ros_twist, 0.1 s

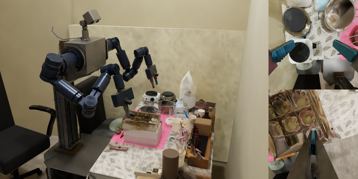R 406 -222 182, 29 -7 -95, -25 -97 -1, 0. L 397 427 174, 30 0 -95, 0 -100 0, 91. Camera 959 -1611 900, -32 88 -34, 94 35 0

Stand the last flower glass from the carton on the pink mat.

right_twist: {linear: {x: 0.003, y: -0.007, z: -0.005}, angular: {x: 0.01, y: -0.03, z: -0.03}}
right_gripper: {position: 0.000}
left_twist: {linear: {x: 0.000, y: 0.000, z: 0.000}, angular: {x: 0.00, y: 0.00, z: 0.00}}
left_gripper: {position: 0.091}
